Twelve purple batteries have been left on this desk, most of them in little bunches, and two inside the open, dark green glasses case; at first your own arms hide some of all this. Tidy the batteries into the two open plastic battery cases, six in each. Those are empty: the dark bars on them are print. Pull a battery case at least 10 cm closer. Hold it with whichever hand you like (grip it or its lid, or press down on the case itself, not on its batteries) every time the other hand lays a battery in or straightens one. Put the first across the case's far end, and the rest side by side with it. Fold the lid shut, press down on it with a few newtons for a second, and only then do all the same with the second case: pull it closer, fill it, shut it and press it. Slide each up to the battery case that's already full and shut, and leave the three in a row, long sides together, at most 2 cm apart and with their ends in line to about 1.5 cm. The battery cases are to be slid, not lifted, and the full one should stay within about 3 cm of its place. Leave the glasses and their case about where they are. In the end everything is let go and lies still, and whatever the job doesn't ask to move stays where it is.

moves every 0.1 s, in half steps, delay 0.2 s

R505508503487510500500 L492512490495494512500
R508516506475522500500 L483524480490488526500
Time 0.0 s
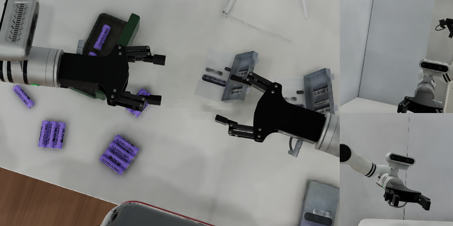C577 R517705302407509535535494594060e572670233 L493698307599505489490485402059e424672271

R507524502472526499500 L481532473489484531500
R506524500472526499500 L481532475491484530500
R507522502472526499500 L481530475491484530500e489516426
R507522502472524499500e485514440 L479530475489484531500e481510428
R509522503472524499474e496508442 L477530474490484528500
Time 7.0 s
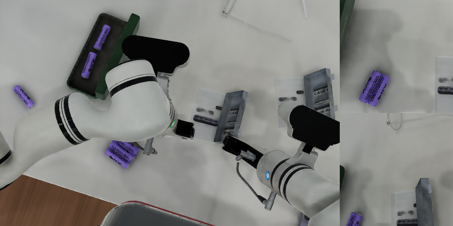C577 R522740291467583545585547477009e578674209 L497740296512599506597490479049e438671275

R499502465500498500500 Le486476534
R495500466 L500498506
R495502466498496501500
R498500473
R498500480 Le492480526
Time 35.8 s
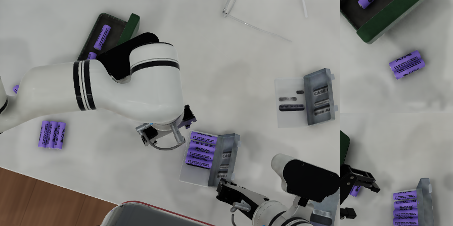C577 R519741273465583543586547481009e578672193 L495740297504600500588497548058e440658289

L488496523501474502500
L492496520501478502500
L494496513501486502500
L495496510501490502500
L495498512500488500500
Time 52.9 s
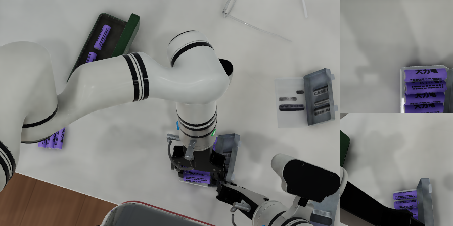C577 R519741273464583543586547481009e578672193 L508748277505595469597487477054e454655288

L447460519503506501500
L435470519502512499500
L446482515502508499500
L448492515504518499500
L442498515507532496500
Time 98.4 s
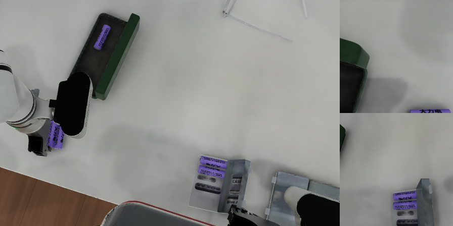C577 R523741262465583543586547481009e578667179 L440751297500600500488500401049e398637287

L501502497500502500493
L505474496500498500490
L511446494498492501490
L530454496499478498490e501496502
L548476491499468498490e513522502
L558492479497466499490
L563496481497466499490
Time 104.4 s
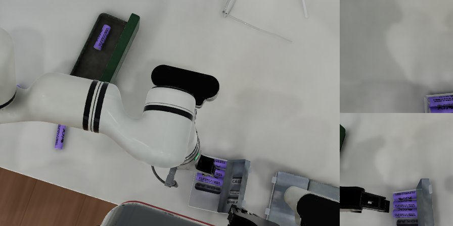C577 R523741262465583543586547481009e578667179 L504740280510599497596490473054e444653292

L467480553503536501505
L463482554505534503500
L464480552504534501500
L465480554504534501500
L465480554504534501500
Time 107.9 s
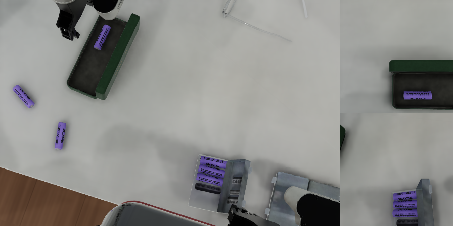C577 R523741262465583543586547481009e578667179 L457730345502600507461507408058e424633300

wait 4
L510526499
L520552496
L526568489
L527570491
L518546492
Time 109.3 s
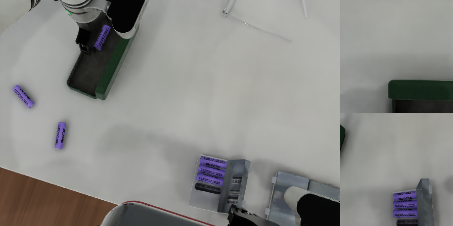C577 R523741262465583543586547481009e578667179 L462747344502600507461507408058e434643298

L506504500499502498483
L504500501500500500489
L504500499500500500492
L504500499500500500492
L502500499500502500492
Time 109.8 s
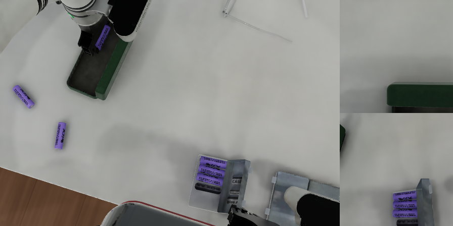C577 R523741262465583543586547481009e578667179 L463751344503600507461507408050e436645298

L499468498
L497436497
L485412501501496502490
L482404497501490502490
L501424483500478500490
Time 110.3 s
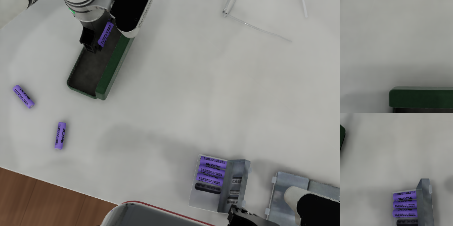C577 R523741262465583543586547481009e578667179 L464742343503600506461507408049e432641299

L513448470497466499490
L525474454496466499490e489500497
L531486452497464499490e492510496
L533496445497466499490
L532496443497466499490
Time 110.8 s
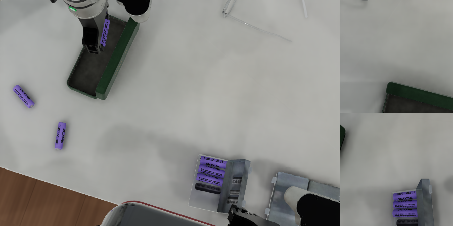C577 R523741262465583543586547481009e578667179 L467728336502600505488505401049e424633300

L533496445496466499490
L531496446496466499490
L533494447497466499490
L536494444497466499490
L537494446497466499490
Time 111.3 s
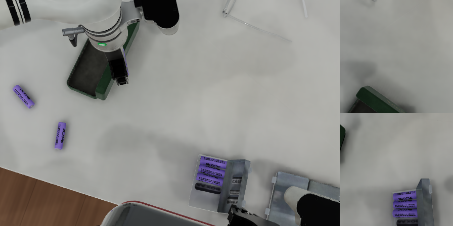C577 R523741262465583543586547481009e578667179 L475727322502600503523502403049e425635300

L537494446497466499490
L535500446497466499490
L537504446497466497490e522532491
L535512446497466497490e523538488
L533520445497464499490
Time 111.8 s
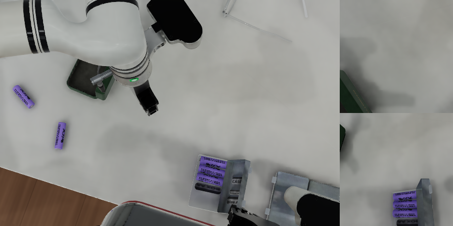C577 R523741262465583543586547481009e578667179 L485726308503600501555499417049e430639299

L531524446496464499490
L531526446496466499490
L531526448497464499490
L533526445497466499490
L531526446497466499490
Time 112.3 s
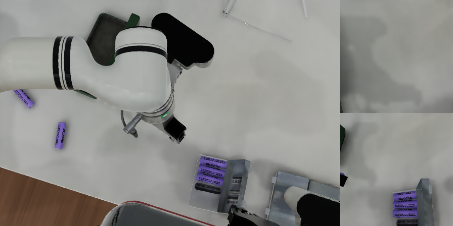C577 R523741262465583543586547481009e578667179 L493731295505600500581496442049e436648296

L531526446495464497490
L533528445495466497490e529544465
L531528448497470499490e531538467
L522518463497482499490
L522514476
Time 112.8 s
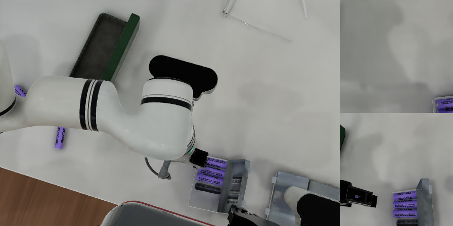C577 R523741262465583543586547481009e578667179 L501738282507600499596493472049e443657290

L526514483
L529512478
L524510484e528488503
L519508487e523484507
L515504493
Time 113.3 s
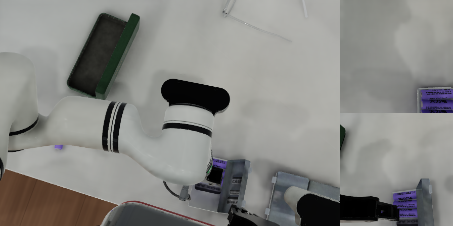C577 R523741262465583543586547481009e578667179 L507741275507600498597493478049e449660286

L511506494
L511506490
L510504492e517484507
L511504494e518480511
L508502499
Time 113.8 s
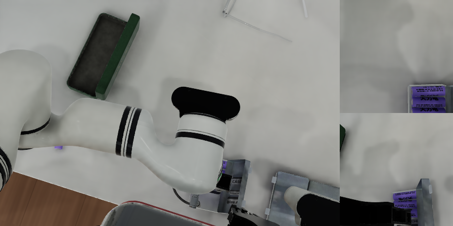C577 R523741262465583543586547481009e578667179 L510743274507600498597493477049e453658286

L504502499
hold
hold
hold
hold
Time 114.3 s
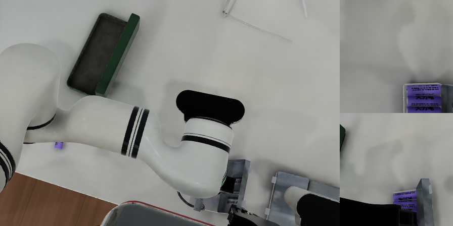C577 R523741262465583543586547481009e578667179 L512743273507600498597493477049e455656287

L501518497
L503534497
L503530495
L503522495e511494501
L501512497500502500514e510490505
L501502502500502500505
hold
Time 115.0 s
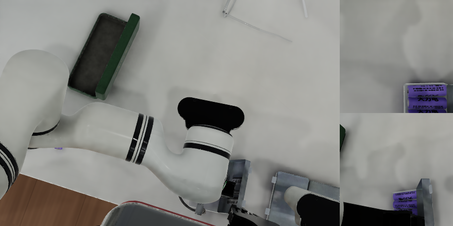C577 R523741262465583543586547481009e578667179 L513749271507600498597493477050e456657286

hold
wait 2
L493498504
L483496506
L471478507
L463460510
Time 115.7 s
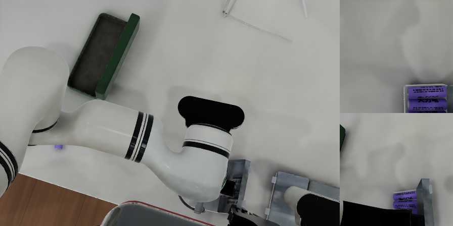C577 R523741262465583543586547481009e578667179 L513749272507600498597493476054e456656287

L451458516501504502500
L439468520501512502500e447472530
L453482517501508502500
L453492517503518501500
L444498516503532501500
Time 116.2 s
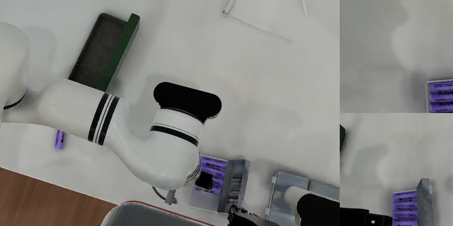C577 R523741262465583543586547481009e578667179 L503741275507600498596493471054e447652293

L433500522501534502505
L435500521501536502505
L434500524501534502500
L435498521501534502500e439486501
L433498522503534501500e440486496
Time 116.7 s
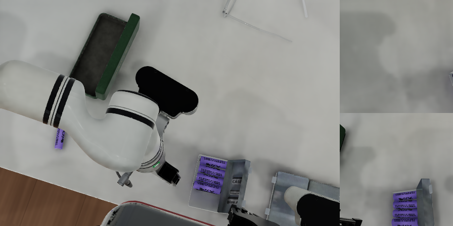C577 R523741262465583543586547481009e578667179 L488740280505600498582494443058e433646297

L435500521503534501500
L436500523501534504500
L435498521501534504500
L435498519501534502500
L435500519501534502500e443478485
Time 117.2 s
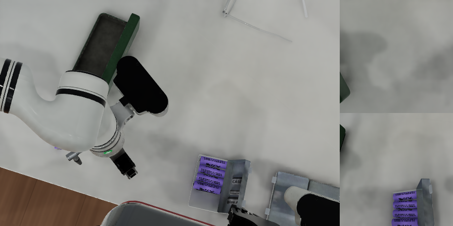C577 R523741262465583543586547481009e578667179 L472740286503600498558497419058e419640297

L435500521501534502500e446480482
L437498519501534502500
L435498519503534501500
L435498519501534502500
L459500509501518502500
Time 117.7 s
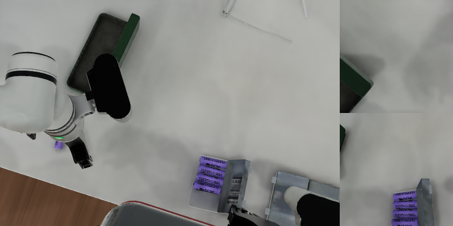C577 R523741262465583543586547481009e578667179 L456739291502600499526499404058e407633294

L466500511501514502500e474496483
L463500510500522500500e470496480
L456500512501518502500
L476500504501510502500
L480500502500508500500
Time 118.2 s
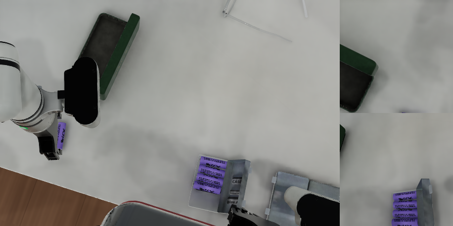C577 R523741262465583543586547481009e578667179 L446739295501600500504500400058e400628291

L478500505500510500500
L476500504499508503500
L482502502501508502500
L484502503500506500500e488504489
L484500501500508500500e486504488
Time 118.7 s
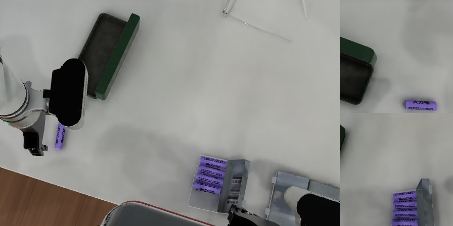C577 R523741262465583543586547481009e578667179 L441739297500600500495500400058e397625289

L484500501500506500500
L485500501499506503500
L490500501
L494500500
hold
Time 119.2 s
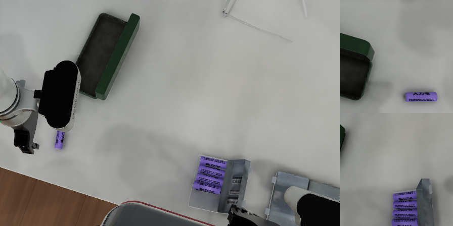C577 R523741262465583543586547481009e578667179 L438739298500600500488500401058e395626287

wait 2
L520522498
L542542495
L539530491
L525528494
L521540500e513548494
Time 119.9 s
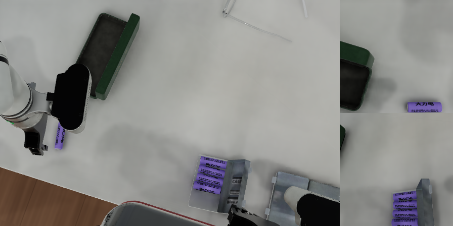C577 R523741262465583543586547481009e578667179 L442743297499600500488500401058e398630289

L520540496e510548491
L508532493
L501516497501500497483
L503506497499500498483
L501502497500500500489
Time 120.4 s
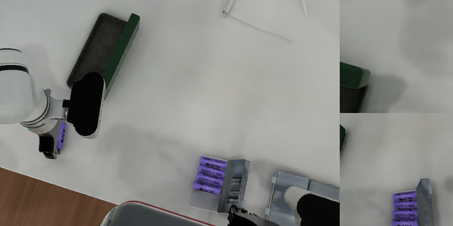C577 R523741262465583543586547481009e578667179 L445751297500600500488500401055e401639288

L500500500500500500493
L499500498500500500493
L499500498500500500493
L503474497500496500490
L506448494498492501490
L527454493498480501490
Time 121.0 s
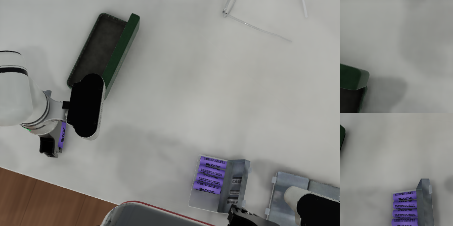C577 R523741262465583543586547481009e578667179 L445751297500600500488500401049e401639288

L544474488498468501490
L558488477496466499490
L558494477496466501490
L558496477494466502490e542540505
L560496478496466499490e540542502
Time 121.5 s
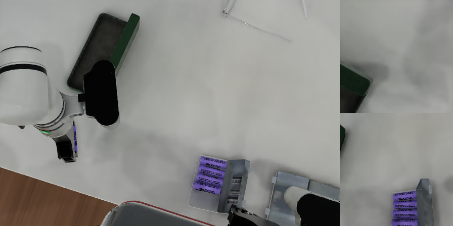C577 R523741262465583543586547481009e578667179 L453743292499600497515497401049e405639291

L558498477496464499490
L558498477496466501490
L558496479496466501490
L560496478496466499490
L558498479496466499490
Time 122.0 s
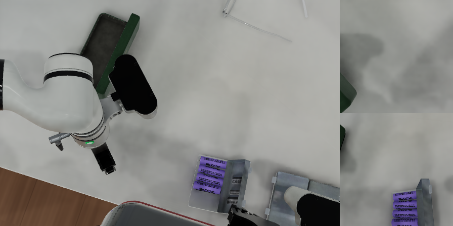C577 R523741262465583543586547481009e578667179 L467743286499600492547494412049e416648292

L558498477496466501490
L558496477494466502490
L560496476496466499490e546532487
L558496477496464499490e543532484
L557498475494464502490
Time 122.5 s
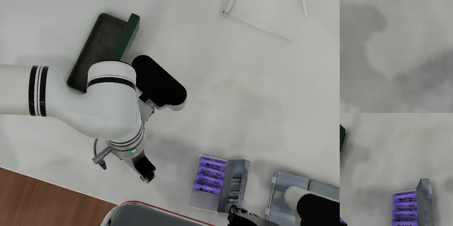C577 R523741262465583543586547481009e578667179 L482742281501599489574491433049e428653292

L556496478494464502490
L560496476496466499490
L558496477496466501490
L556496478496466501490
L536496486497480499490
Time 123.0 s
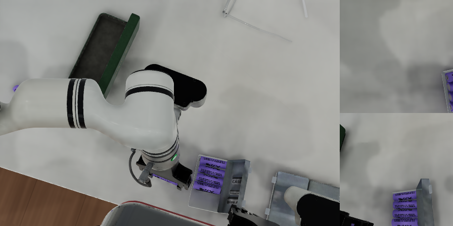C577 R523741262465583543586547481009e578667179 L496742275505599485592490463049e438659288

L529502491
L531504492
L536502488500498500490
L529502493e525486507
L523502494e518482511
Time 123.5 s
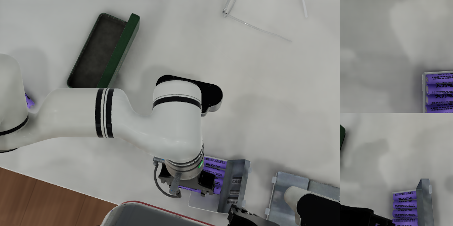C577 R523741262465583543586547481009e578667179 L504742272506599484596490475049e445661286

L516502497
L513502500502498499490
L513502496
L513502496e513486508
L514502498e514482510
